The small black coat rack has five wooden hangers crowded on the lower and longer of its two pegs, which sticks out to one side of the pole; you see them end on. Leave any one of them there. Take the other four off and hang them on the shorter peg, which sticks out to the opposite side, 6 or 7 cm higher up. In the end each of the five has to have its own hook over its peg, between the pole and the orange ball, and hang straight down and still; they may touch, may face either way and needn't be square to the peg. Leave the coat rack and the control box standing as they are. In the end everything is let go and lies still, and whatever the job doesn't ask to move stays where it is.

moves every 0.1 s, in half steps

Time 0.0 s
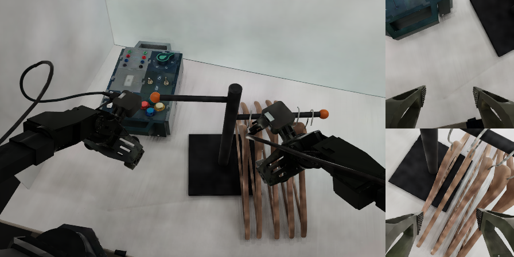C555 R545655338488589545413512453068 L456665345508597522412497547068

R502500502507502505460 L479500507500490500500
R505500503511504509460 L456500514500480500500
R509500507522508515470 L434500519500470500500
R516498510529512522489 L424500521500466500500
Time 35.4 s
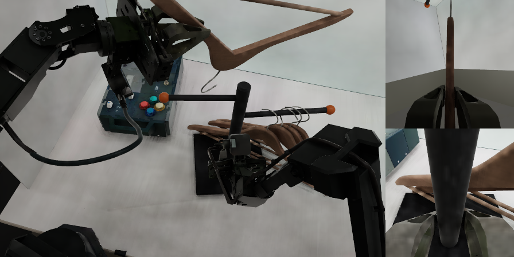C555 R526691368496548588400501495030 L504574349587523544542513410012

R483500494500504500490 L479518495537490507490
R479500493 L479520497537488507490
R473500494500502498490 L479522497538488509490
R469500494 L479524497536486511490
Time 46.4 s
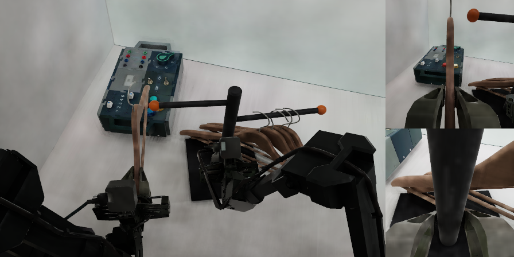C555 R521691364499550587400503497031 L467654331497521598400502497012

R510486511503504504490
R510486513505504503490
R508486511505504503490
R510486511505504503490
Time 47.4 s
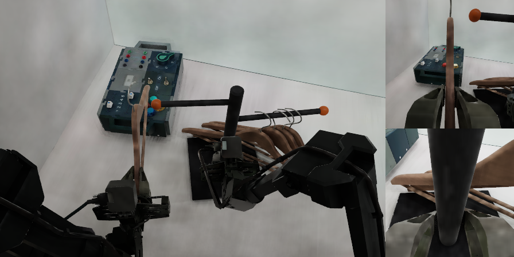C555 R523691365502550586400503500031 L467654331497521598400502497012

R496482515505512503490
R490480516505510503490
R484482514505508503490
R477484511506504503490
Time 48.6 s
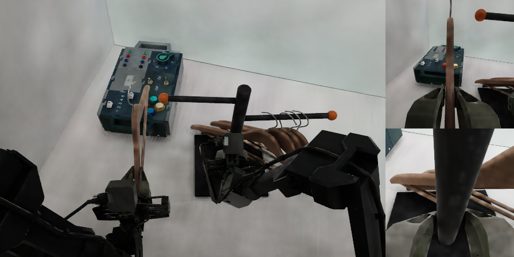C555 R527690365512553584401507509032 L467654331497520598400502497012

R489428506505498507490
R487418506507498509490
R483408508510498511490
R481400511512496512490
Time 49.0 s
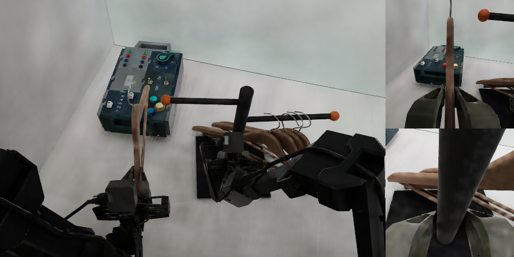C555 R528690364514555582401510510033 L467654331497521598400502497012

R480390513514496514490
R476380515514496516490
R474382518517496518490
R470382518519496520490
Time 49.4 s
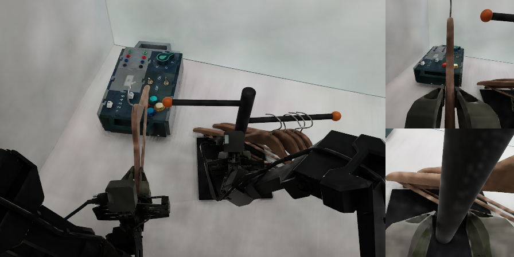C555 R529690363515557581401513509034 L467654331497520598400502497012

R469382521521496519490
R471382520521496519490
R469382521521496519490
R469388521524498525514
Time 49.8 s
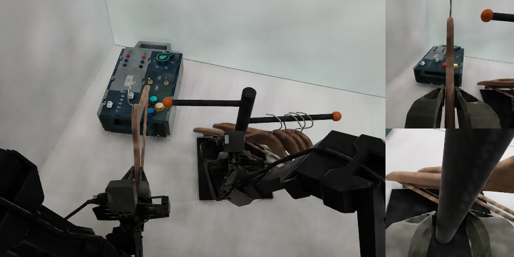C555 R529690363515557581401513509034 L467654331497520598400502497012

R469392521528502530505
R473430512525506531500
R500500500500500500500
R500500500500500500500
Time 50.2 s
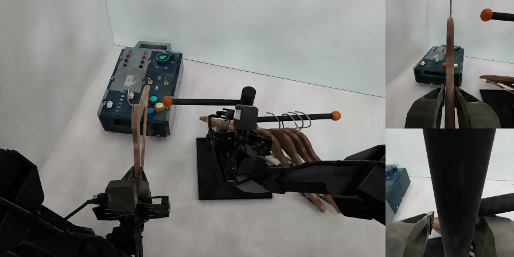C555 R528660370511538592401496513039 L467654331497520598400502497012

R496516499
R492538501
R487546506494498497500
R487560506489498493500
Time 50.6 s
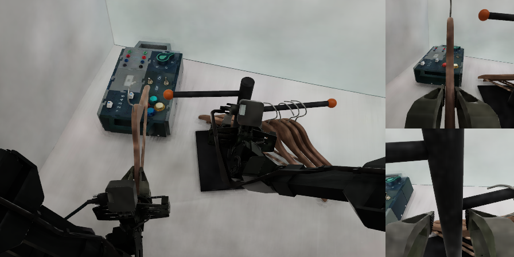C555 R529653370510534593401493513039 L467654331497520598400502497012

R488566504487498496500
R488570504487498494500
R488570504487498496500
R488568504487498494500
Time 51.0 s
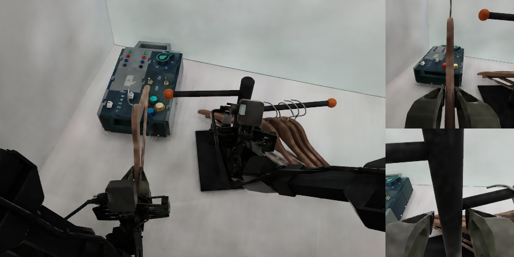C555 R529653370510534593401493513039 L467654331497520598400502497012

R488570504487498494500
R488568504487498494500
R488566500487496492500
R493564495487498492500
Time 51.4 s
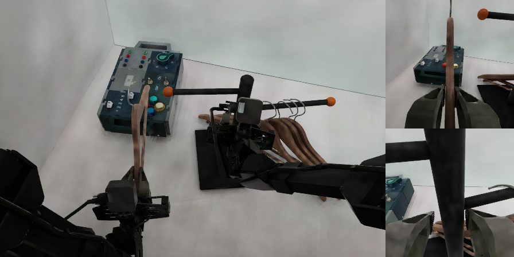C555 R528653371510534593401492513039 L467654331497520598400502497012

R495566495487498492500
R497564494487498492500
R495566493487498492500
R499560490487498494500
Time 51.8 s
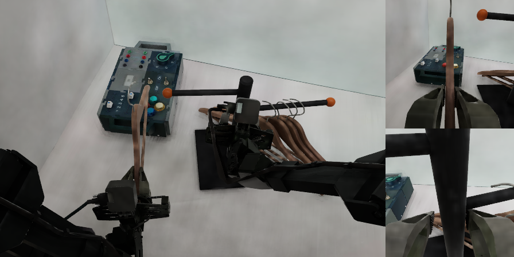C555 R528655372510534593401494513039 L467654331497520598400502497012

R500550488489498495500
R500548486489500495500
R500540486490500497500
R502526488494500499500
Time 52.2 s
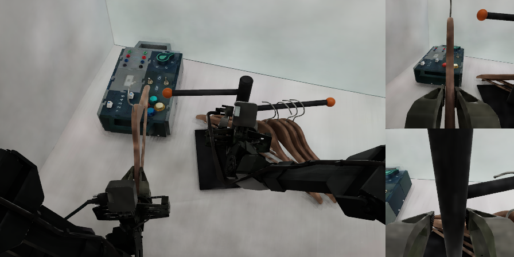C555 R527659372510537592401496513039 L467654331497520598400502497012

R501514490
R501510492
R501506496
hold
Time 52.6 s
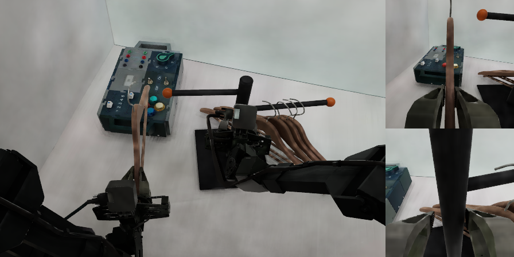C555 R527661371510538592401496513039 L467654331497520598400502497012

hold
hold
hold
hold
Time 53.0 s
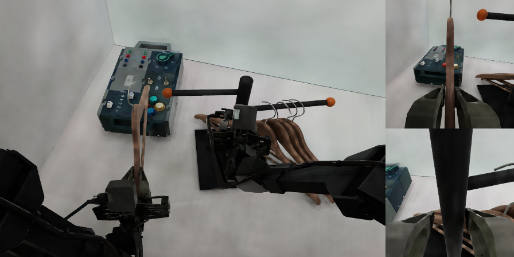C555 R527661371510538592401496513039 L467654331497520598400502497012

hold
hold
hold
hold
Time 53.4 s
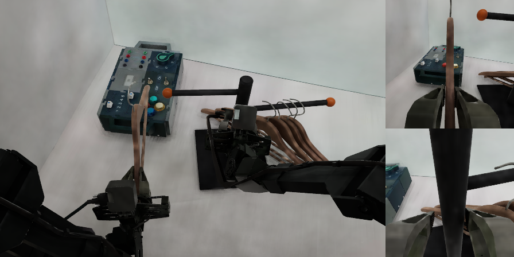C555 R527661371510538592401496513039 L467654331497520598400502497012

hold
hold
hold
hold
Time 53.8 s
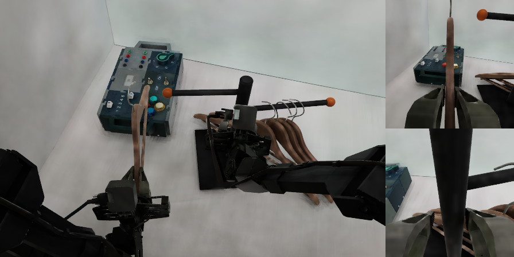C555 R527661371510538592401496513039 L467654331497520598400502497012

hold
hold
hold
hold
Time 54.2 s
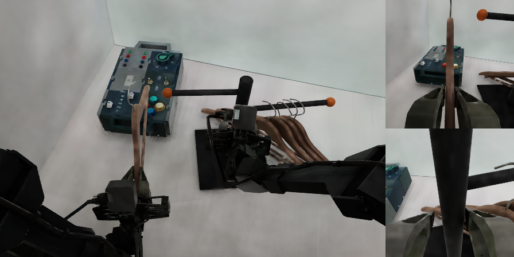C555 R527661371510538592401496513039 L467654331497520598400502497012

hold
hold
hold
hold
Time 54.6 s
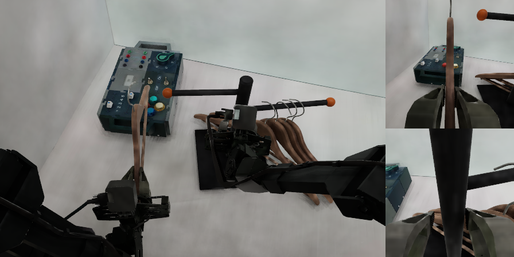C555 R527661371510538592401496513039 L467654331497520598400502497012

hold
hold
hold
hold
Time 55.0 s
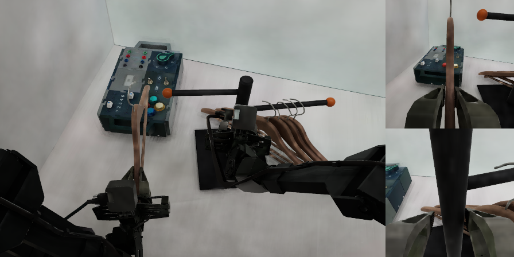C555 R527661371510538592401496513039 L467654331497520598400502497012

hold
hold
hold
hold
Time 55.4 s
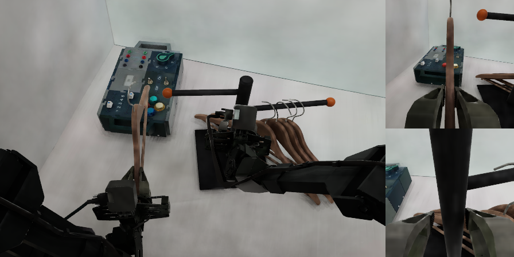C555 R527661371510538592401496513039 L467654331497520598400502497012

hold
hold
hold
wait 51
R502504500498492498513
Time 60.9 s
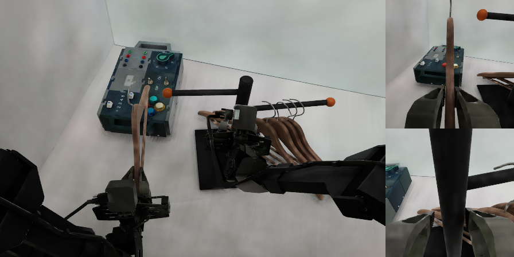C555 R527661370509539592401497512041 L467654331497520598400502497012

R504510501497484496513
R506516503497472496508
R511516505499466496500
R511520505499464494500
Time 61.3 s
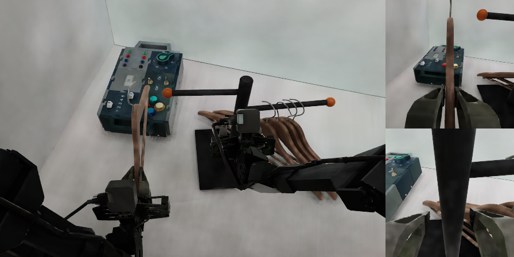C555 R527665370497541591400499497051 L467654331497520598400502497012

R508524503501464492500
R505540503499478494500
R505562503495494497500
R500576502495504497500
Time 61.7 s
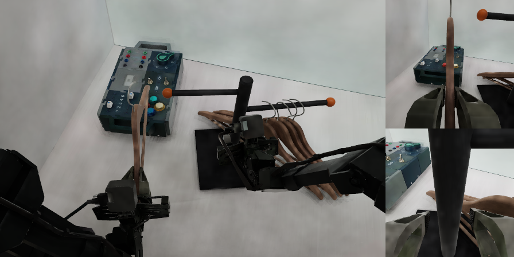C555 R528674370486543589401502484051 L467654331497520598400502497012

R501576506496508499500
R497566508498508500500
R495554509498508502500
R493544507498506502500
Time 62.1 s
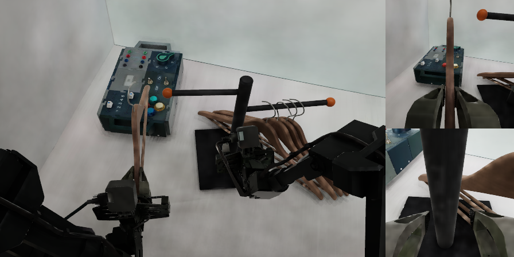C555 R529687371491546588401502488051 L467654331497520598400502497012

R493524507
R495518505500504502500
R495516507
R495520505
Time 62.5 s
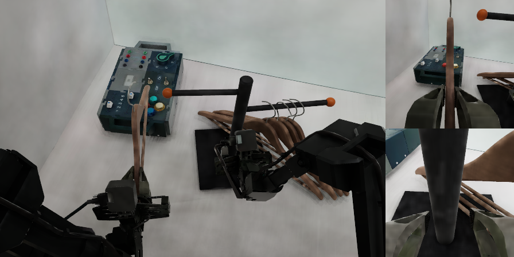C555 R529691371492547588401502490051 L467654331497520598400502497012

R495514505500504502500
R493512505
R493512505
R495514505500502502500
